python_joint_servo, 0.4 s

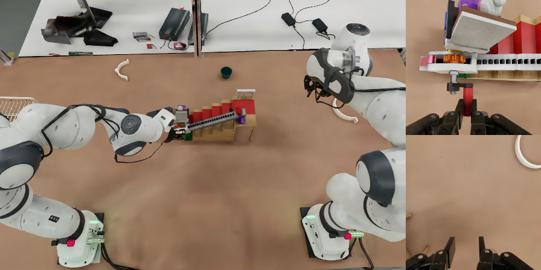R joints -44 -18 45 -132 15 118 17, 472 -482 286, 0 0 -100, -40 -92 0, 36. L joints -18 7 -29 -148 23 181 -72, 355 91 154, 28 -39 -88, 1 -91 41, 14. Camera -157 -10 1206, 44 0 -90, -2 -100 -1
right.servo_j([-0.759, -0.306, 0.787, -2.307, 0.262, 2.067, 0.295])
right.gripper.move(0.036)
left.servo_j([-0.318, 0.120, -0.514, -2.581, 0.397, 3.167, -1.257])
left.gripper.move(0.014)

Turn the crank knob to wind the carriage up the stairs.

left.servo_j([-0.604, 0.215, -0.265, -2.467, 0.538, 3.166, -1.426])
left.gripper.move(0.000)
